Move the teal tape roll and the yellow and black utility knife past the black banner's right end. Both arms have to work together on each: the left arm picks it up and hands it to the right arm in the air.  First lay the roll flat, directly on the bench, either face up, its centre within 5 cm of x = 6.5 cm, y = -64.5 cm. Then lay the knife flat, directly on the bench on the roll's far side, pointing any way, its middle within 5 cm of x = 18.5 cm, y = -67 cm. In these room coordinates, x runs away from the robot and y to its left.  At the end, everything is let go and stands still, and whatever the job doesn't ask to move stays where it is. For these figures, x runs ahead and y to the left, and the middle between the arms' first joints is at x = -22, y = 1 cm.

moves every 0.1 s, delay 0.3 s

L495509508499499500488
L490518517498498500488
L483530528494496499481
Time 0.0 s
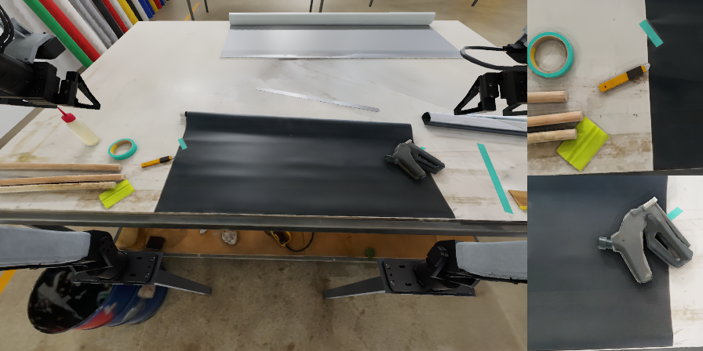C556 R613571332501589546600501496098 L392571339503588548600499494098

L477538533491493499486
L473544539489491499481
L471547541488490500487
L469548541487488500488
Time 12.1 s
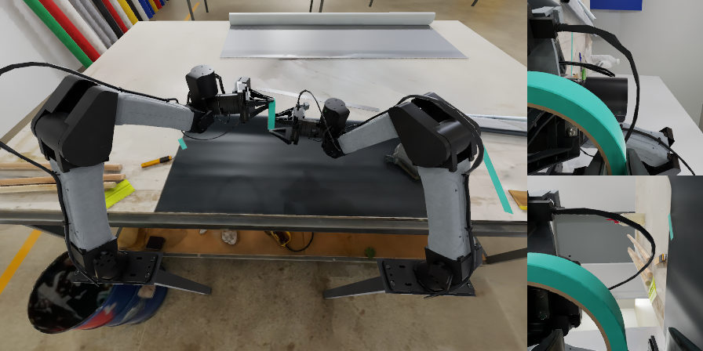C556 R503611370402499518499600498055 L505591371599501511501400502011

R500500500500500500460
R500500500500500500467
R500500500500500500485
R500501499499500500490
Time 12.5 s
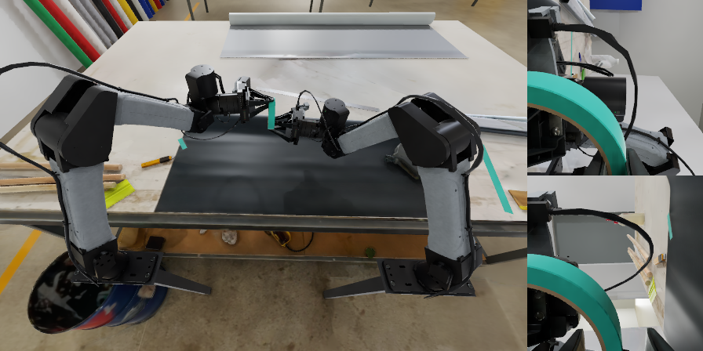C556 R503611370402499518499600498024 L505591371599501511501400502011

R500501499499500500490
R500501499499500500490
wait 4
L500500499500500499538
L500500499500500499538
L500502500499500500525
L500506500
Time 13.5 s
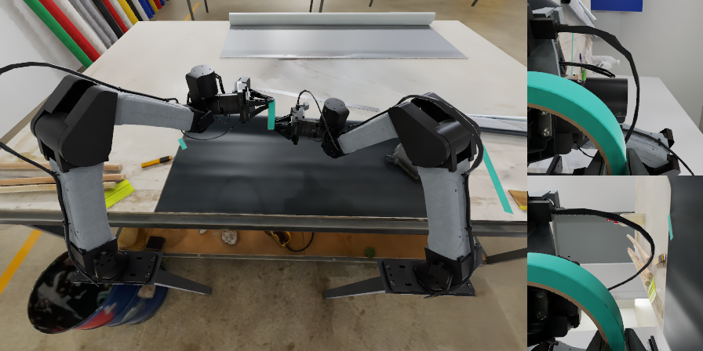C556 R503611370402499518499600498011 L505591371599501512501400502017

L500506500
L500506500
L500506500
R511501500 L492505500
R521501500 L483505500
R539500499 L468505498
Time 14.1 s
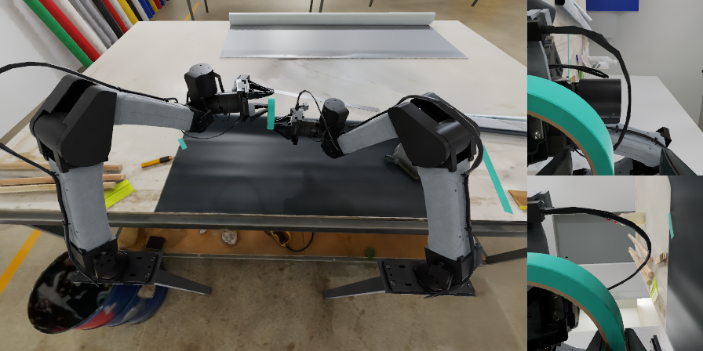C556 R503611370402499518499600497011 L505590371599500512500400500048

R555494500503500500490 L454501499500501501500
R572488498504500495490 L442498499509503503500
R579478493505499491490 L437498495517506505500
R581468485509497486490 L440501490525509508505
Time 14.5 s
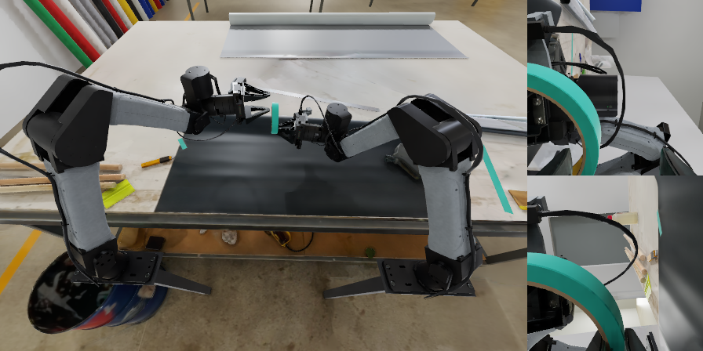C556 R512618369402503520501600491011 L497592371599501513501400503048

R581465480514495483490 L445503486531510509505
R580466476519493481490 L449503484536511509500
R578467476524491481490 L450502483539512509500
R576465483528490480490 L448501484542512510500
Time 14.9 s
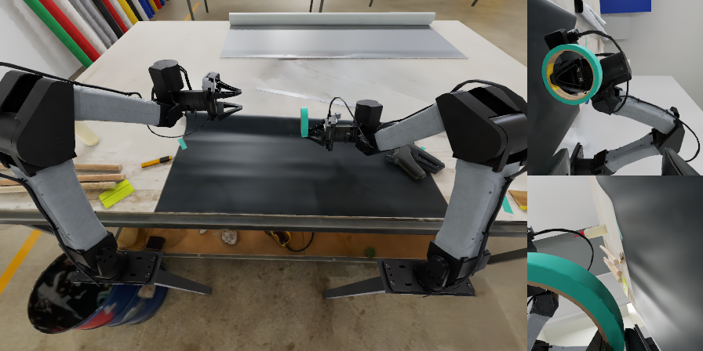C556 R536620368405522522516595474011 L479591372599507512508401493051

R577463490532490479490 L448494488548512509500
R579467493532491476490 L446486493554512509500
R581473492528491474490 L443486493556512511500
R583478490523492472490 L437489494556512514500
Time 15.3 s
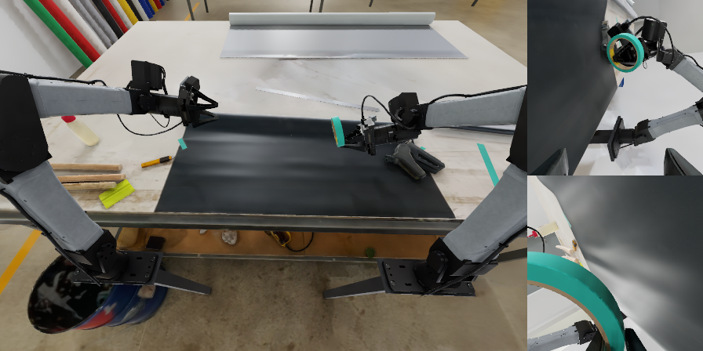C556 R562618356412545514538586465011 L461597366598521506522405479052

R585482488520493471490 L432495495555511517500
R586484486516494470490 L427502496553511522500
R586485483512495469490 L425509497549511525500
R587485481510495469490 L426513497543512528500
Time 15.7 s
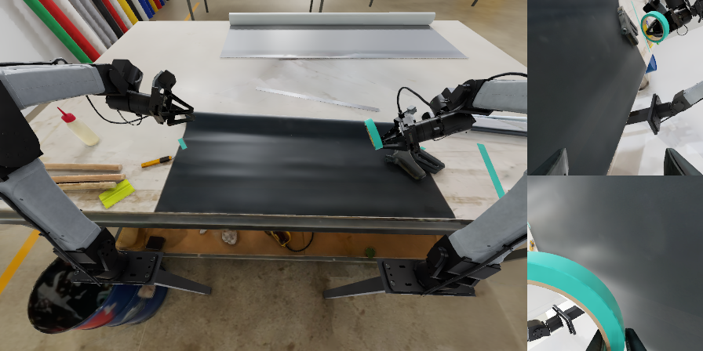C556 R588614350424563515558577475011 L444595362595530506529418451052

R587485479508496469490 L429515495536513530500
R588486478506497469490 L430522494529513531500
R588486476504497469490 L431528493524513532500
R587487475502498469490 L437540493518513532500
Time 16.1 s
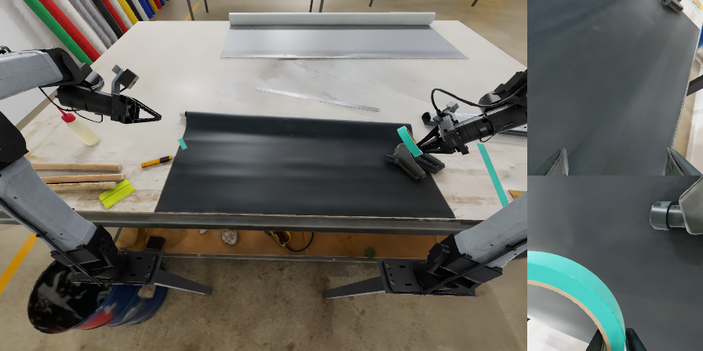C556 R615613344443581517578559480011 L420596359586548515541450424052

R587489474500498470490 L443549493514513532500
R586500475499498471490 L457558492509512527500
R586511477499499472490 L467562489503510521500
R572528480498499478490 L477554490500507513500
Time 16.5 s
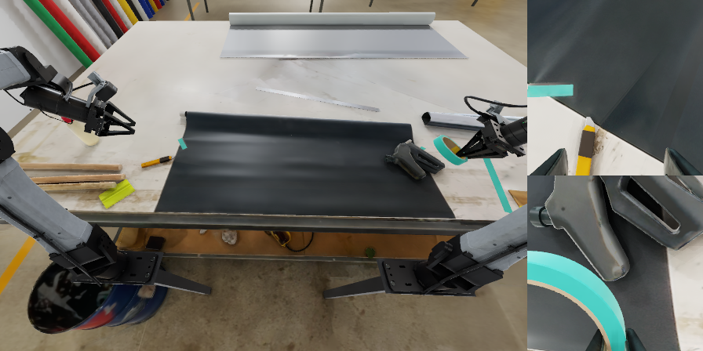C556 R642612336470594518592534480011 L398604358569569521544483412052

R557540482496499485490 L483546492499504506500
R534545484495499493490 L490533494497502502500
R521543488496499498490 L496524494496501499500
R510525491 L499518495496501498500
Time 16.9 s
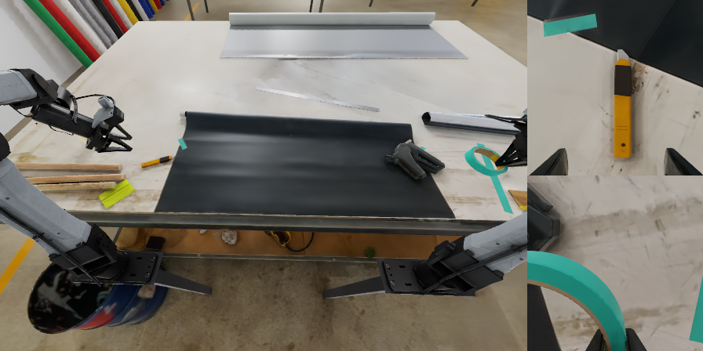C556 R668617331499598520598506480011 L388619357554581522538501407052

R505510494 L500516496496501497500
R503501496 L500515496496500497500
R504500497 L500515496496500497500
R503500497 L500512497497500498500
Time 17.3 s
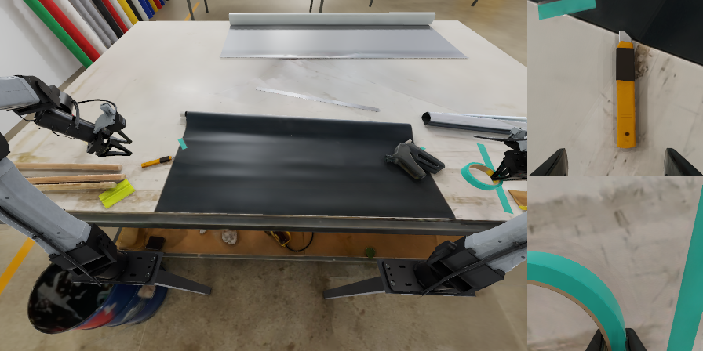C556 R675629329502599515598501481011 L386623356552583522536502407052

R503500497 L500507499
R502500497 L500503500
hold
hold
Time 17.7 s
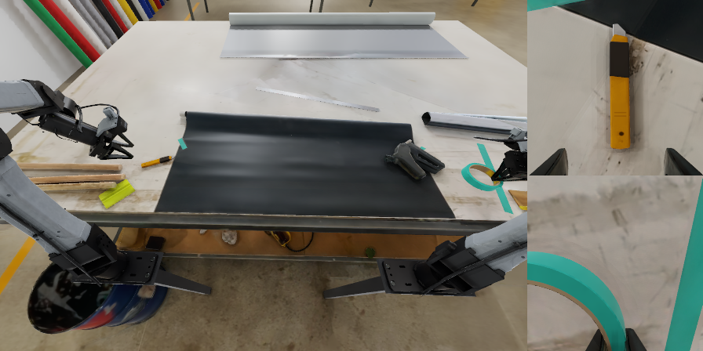C556 R675629328502599515598501481011 L386626355553583519536499407052

R499498501
R499498501
R499498502
R499498502
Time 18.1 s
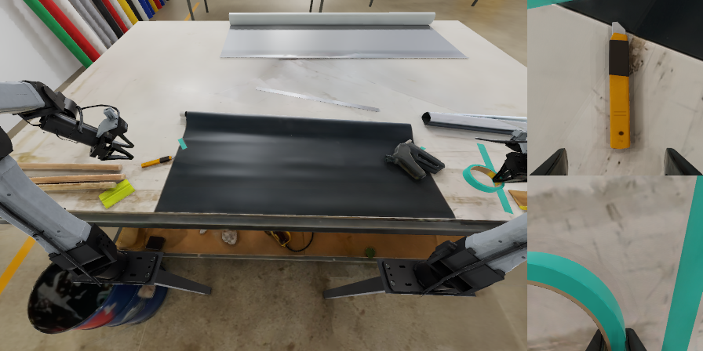C556 R676630327502599515598501481011 L386627355553583519536498407052

R500498501
R500498501
R500498501
R500498501
R500507500 L504512500
R500516500 L507524500
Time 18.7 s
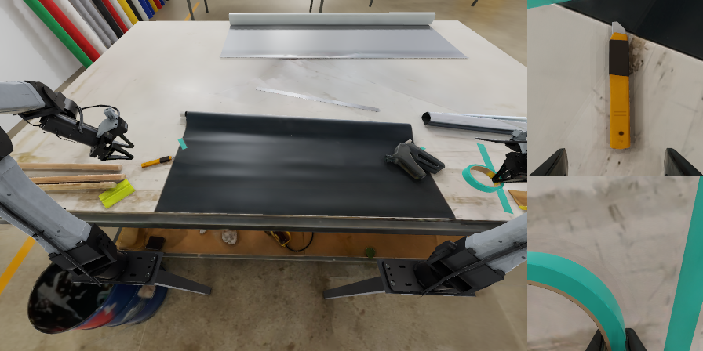C556 R675630328502599515598501481011 L386627355553583519536498407052

R499522499 L510532498
R498523498 L513533499497499498500
R498522498 L513528500497499498500
R497523498498500503490 L514523501497499498500
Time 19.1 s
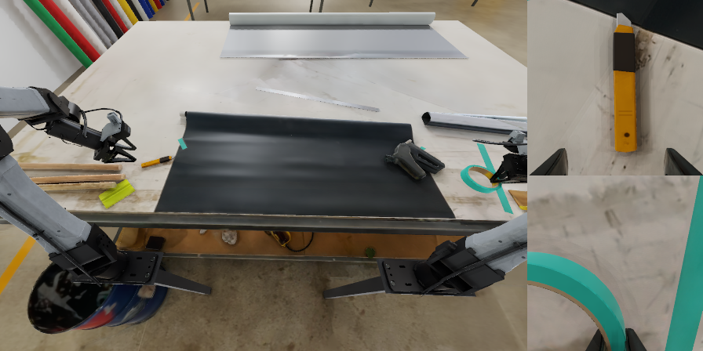C556 R676632328503598517598500481011 L386632356552583521536501407052

R497522497498500503490 L513516501
R497520497498500503490 L511512501
R497516497498500503490 L510506501
R498513498498500502490 L508502501
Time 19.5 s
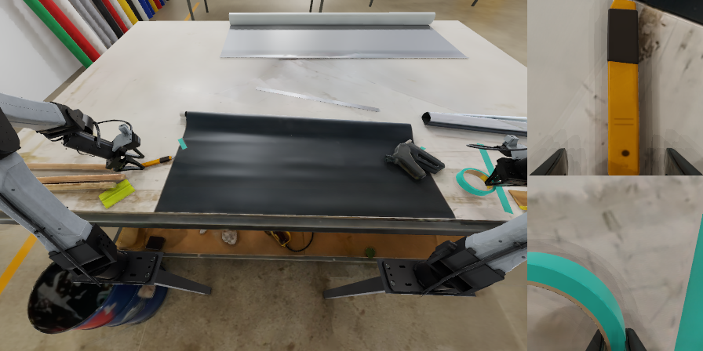C556 R676637328504598518598499481011 L388642356552583521537500407052

R498511498 L508501500
R497510498498500502490 L508501500
R498510498498500502490 L507501500
R498509498498500502490 L507501500
